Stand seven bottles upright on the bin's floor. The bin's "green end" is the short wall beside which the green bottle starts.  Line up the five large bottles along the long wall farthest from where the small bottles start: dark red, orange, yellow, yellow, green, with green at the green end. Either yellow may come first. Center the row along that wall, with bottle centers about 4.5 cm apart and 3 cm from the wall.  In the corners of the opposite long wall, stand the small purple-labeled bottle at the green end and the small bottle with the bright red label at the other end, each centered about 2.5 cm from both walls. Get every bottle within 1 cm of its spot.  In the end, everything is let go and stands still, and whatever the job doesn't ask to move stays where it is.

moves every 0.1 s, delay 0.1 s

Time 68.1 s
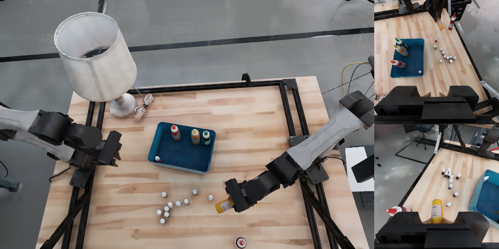C563 R522722282434571475463498593026 L426696312555582484474499403022

R499478496506496479490
R501481498506496479490
R502484499507495479490
R504488502508494479490
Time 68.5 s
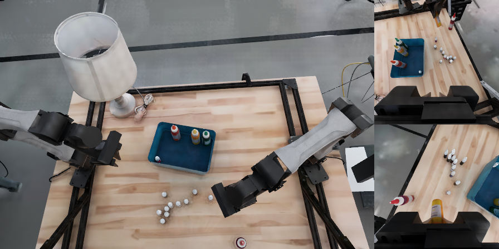C563 R527719284462591485461499592025 L426696312555582484474499403022

R505492504509494479490
R508496507510494478490
R510499508510494478490
R513504511510494478490
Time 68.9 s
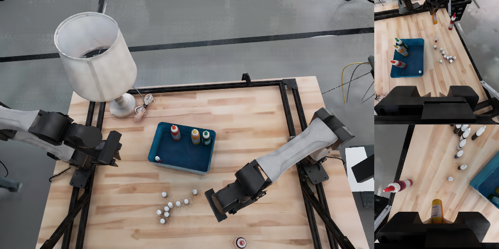C563 R533717288494600499457498590025 L426696312555582484474499403022

R516508513510495478490
R517515514508496482490
R517520513506496486490
R510516508503497493490
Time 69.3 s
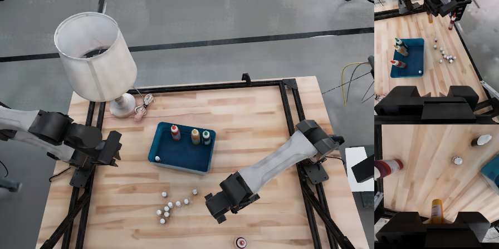C563 R541721293519597512454498589025 L426696312555582484474499403022

R504512505501497496490
R498507501
R497505501
R498504501
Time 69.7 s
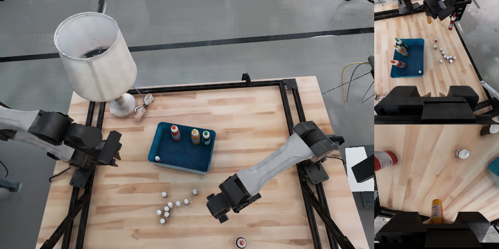C563 R543723294523596514453498588025 L426696312555582484474499403022

R498504501
R498504501
R498504501
R499504501
R500503501
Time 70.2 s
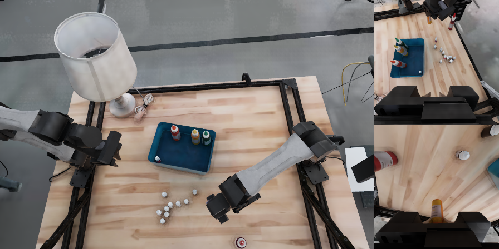C563 R543724294523596514452499588025 L426696312555582484474499403022

R500502501
hold
hold
hold
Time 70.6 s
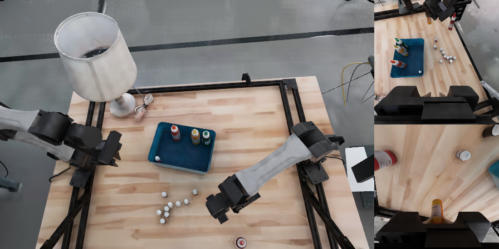C563 R542724295523596514451499587025 L426696312555582484474499403022

hold
R502508501500501499490
R504517502501501498490
R504523502
R503524501
R501521500
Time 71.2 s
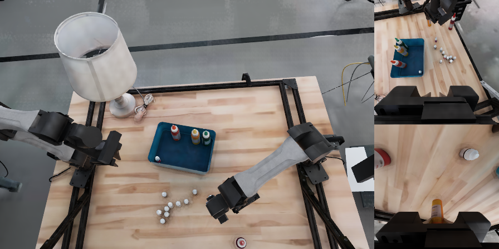C563 R543731295524596514451500587025 L426696312555582484474499403022

R500517500500500500490
R499512499500500501490
R498509499499500501490
R500508499
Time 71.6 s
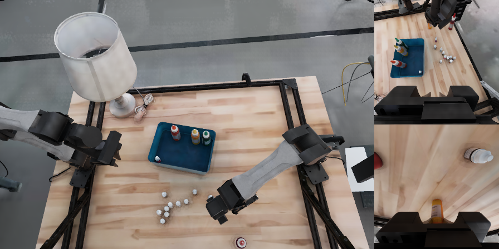C563 R543735295525596514451500587025 L426696312555582484474499403022

R500508500
R500508500
R500508500
R500508500
R500508499
R500508499
R500507499
R500507499
R500508499
R500508499
R500507499
R500508500
R500508499501500501535
R500508499501500501535
R501507499500500501532
R503502500501500499510
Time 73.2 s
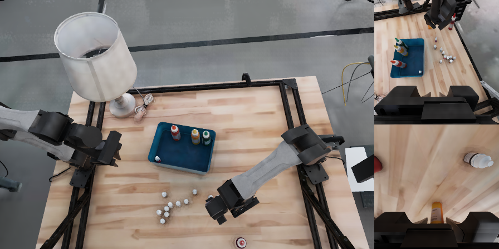C563 R542737295523596513451500587056 L426696312555582484474499403022

hold
R499499498
hold
hold
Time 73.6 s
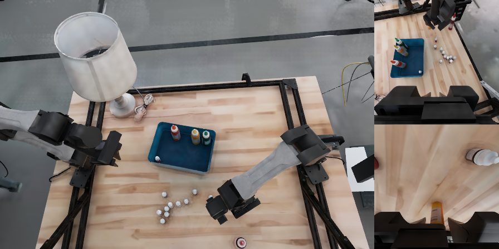C563 R543738295524596514451500587059 L426696312555582484474499403022

R499499499
R492480496497501507500
R486461492493501513500
R502445501491502517500
R518434510489504520500
R526438514486506527500
R526452513484508531500
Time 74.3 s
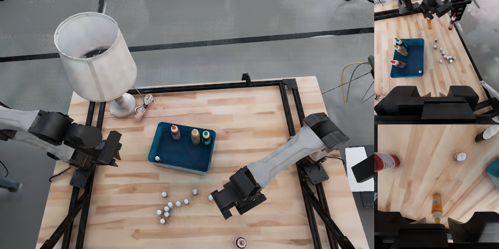C563 R545723296509599505453500588059 L426696312555582484474499403022

R518462508483509534500
R514464506483510536500
R508477502487509529500
R504489500491508522500
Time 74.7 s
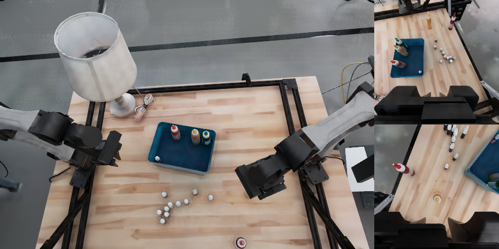C563 R550710298470594485460502592059 L426696312555582484474499403022

R497510500497507513500
R495523502500507507500
R494521503502505503500
R494514502502504502500
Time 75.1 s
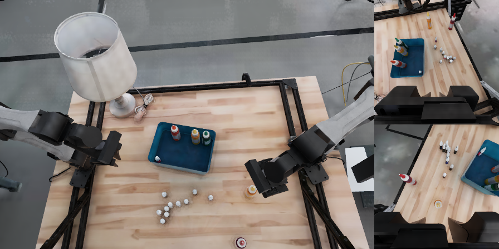C563 R548712296455587481466502594059 L426696312555582484474499403022

R495507501502502501500
R499505502
R502503503
R502502503
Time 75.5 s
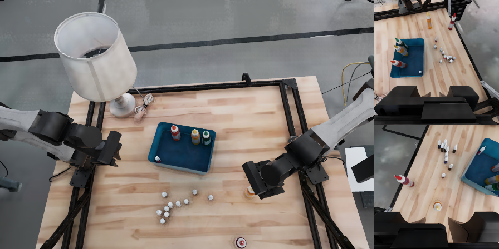C563 R547714296454587483467501594059 L426696312555582484474499403022

R502501503
R502501503
R502501502
R501501502
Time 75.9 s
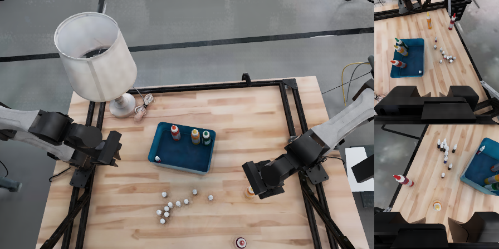C563 R547715296454587484468501595059 L426696312555582484474499403022

hold
hold
R500497500
R500498500
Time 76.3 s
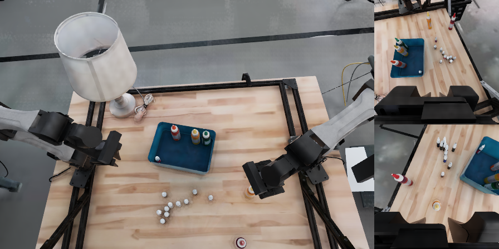C563 R547715296454587484468500595059 L426696312555582484474499403022

hold
hold
hold
R494515499501500499495
R489531499501501498495
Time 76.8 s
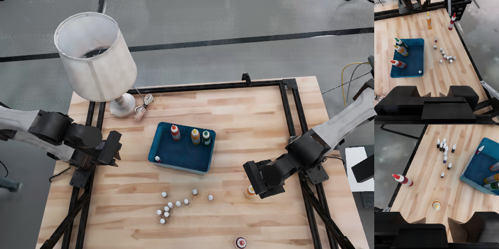C563 R547715296453587484468500595058 L426696312555582484474499403022

R488538499502501496500
R490539500503500495500
R490523499501500498500
R492511499500499500500
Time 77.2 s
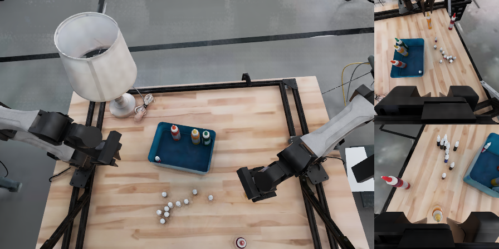C563 R542725294452586484469500595052 L426696312555582484474499403022

R495504500
R498504502
R499505503
R499505503
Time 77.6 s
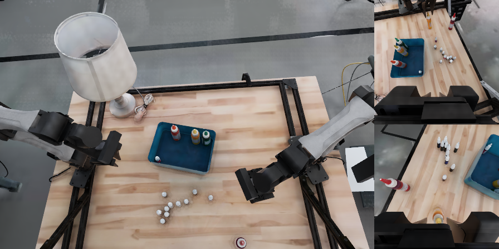C563 R541725293451585483469501595052 L426696312555582484474499403022

R500505503
R499505503
R500505502
R500504500
hold
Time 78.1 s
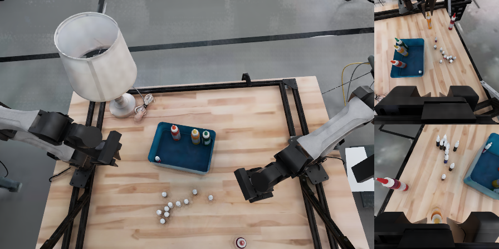C563 R541726294452586484468500595052 L426696312555582484474499403022

hold
hold
hold
R500500500500500500460
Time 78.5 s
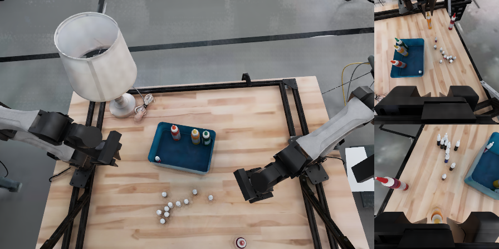C563 R541727294452586484468500595052 L426696312555582484474499403022

R500500500500500500460
R500500500500500500461
R500499500500500500481
R500500500500500500482
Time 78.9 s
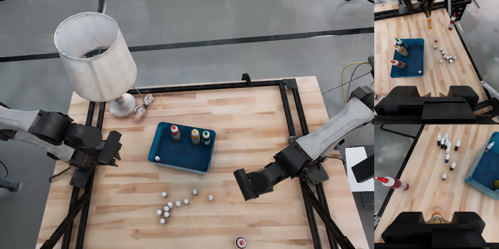C563 R541727294452586483468500595018 L426696312555582484474499403022

R500499500500500500482
R500499500500500500482
R483481503498502504490
R466462506496503508490
R452447520498505508490
R445436529498505507490
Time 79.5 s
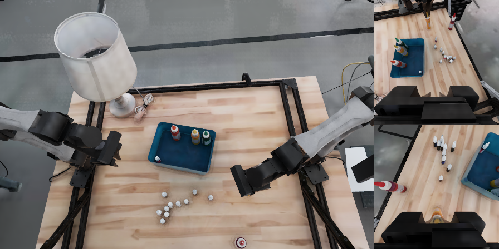C563 R536723297451586485471501596018 L426696312555582484474499403022

R441440538499505505490
R440447542500505504490
R438456543500506503490
R436462545500508503490
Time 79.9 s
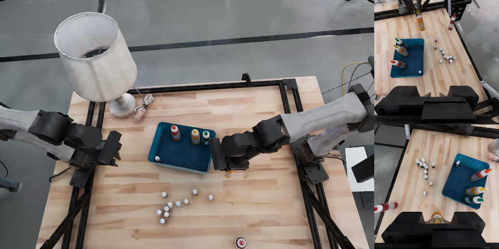C563 R518708312449586491484500599018 L426696312555582484474499403022

R434471547500509504490
R433479549500510504490
R434486550501510503490
R433489551501511503490
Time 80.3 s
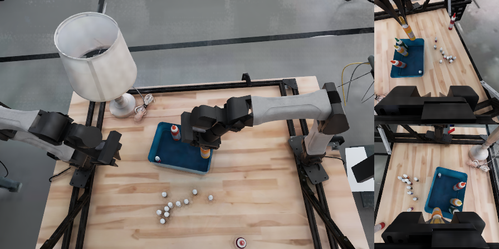C563 R496702330449586499497500600018 L426696312555582484474499403022

R440493545501509504490
R449496541501507504490
R475509527500504500490
R493521517500501497490
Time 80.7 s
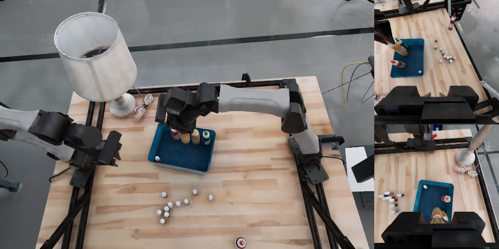C563 R479705345450586505509500600018 L426696312555582484474499403022

R499514506
R497507501500498500490
R496503499
R497502499
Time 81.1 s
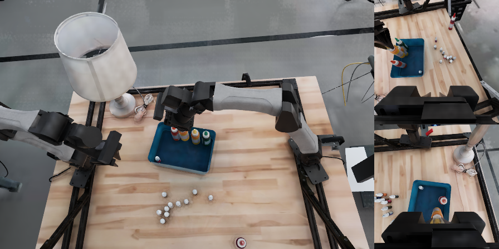C563 R477708349451587505510499600018 L426696312555582484474499403022

R499502499
R499502499
R499502499
hold
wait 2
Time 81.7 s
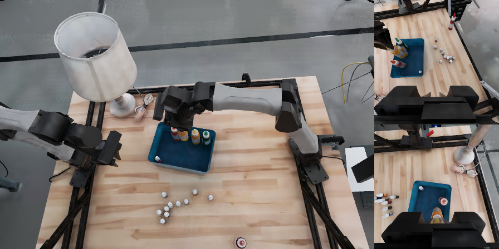C563 R477709349450587505509499600018 L426696312555582484474499403022

hold
R503502501500501501490
R506502504
R509510507500502501490
R506509511500503503490
R505507512501503504490
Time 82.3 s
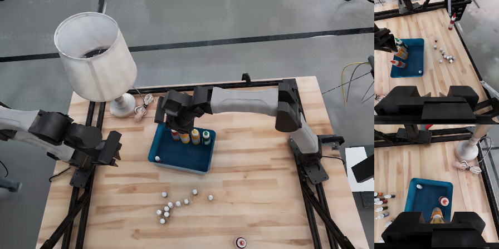C563 R478717350453588505509500600018 L426696312555582484474499403022

R504501511501503505490
R501496509501502505490
R500494508501502505490
R498491507501502506490
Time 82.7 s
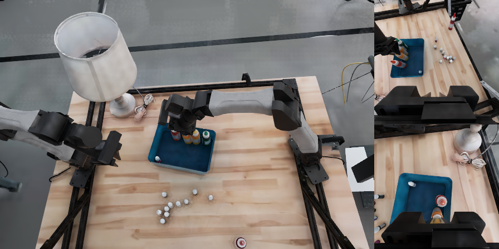C563 R479726353453588505512500599018 L426696312555582484474499403022

R500493507501502504490
R502498505
R502504505501502500490
R503503504
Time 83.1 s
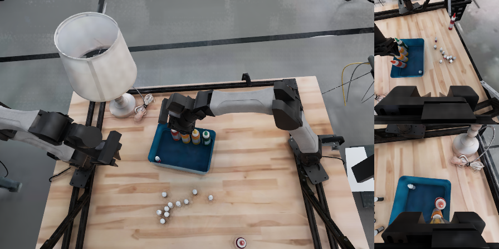C563 R477726353450586506512501599018 L426696312555582484474499403022

R504503504
R504503503
R504503503
R504503503
R505503503
R504503503
R504503503
R504503503
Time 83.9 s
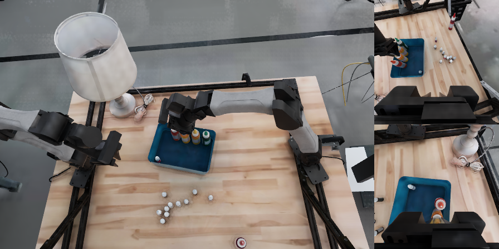C563 R477726353449586506512501599018 L426696312555582484474499403022

R504503503
R504502503
R504502503
R503502503
R503502502
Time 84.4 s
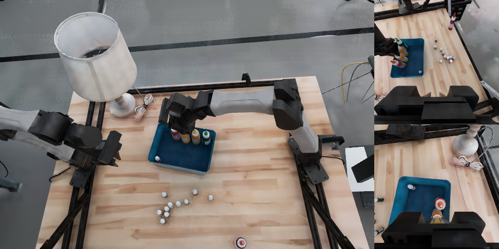C563 R477726354449586506513501599018 L426696312555582484474499403022

R503502502
R503502502
R503502503
R502502502
R502502502
R502502502
R502502502
R502502502
R502502502
R502502502
R502502502
R501502502501500499532
R501502502501500499532
R501501502501500499528
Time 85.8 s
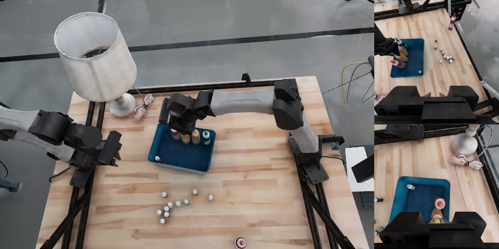C563 R479727354451587507514500599032 L426696312555582484474499403022

R492494498499498502507
R490491494499497504500
R489491493499497504500
R489491493499497504500
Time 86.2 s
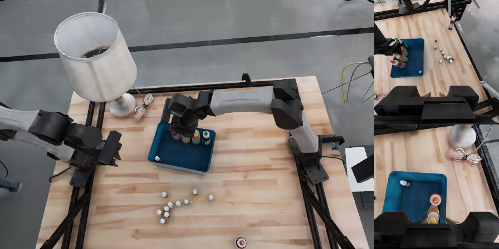C563 R481729356454588509516498599050 L426696312555582484474499403022

R490491495499497504500
R492492496499498503500
R488466496500498509500
R485440495502498514500
